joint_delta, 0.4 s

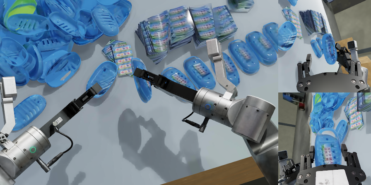R joints -2 14 -10 -105 85 34 -15, 492 -65 117, 74 62 -27, 5 -45 -89, 58. L joints -4 5 -6 -98 -62 66 -15, 474 71 142, 55 -81 -18, -25 -37 89, 70. Camera 119 64 816, 44 -13 -89, -28 -96 0

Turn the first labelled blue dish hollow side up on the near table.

R456473520522544482607460 L500514540567368505510500
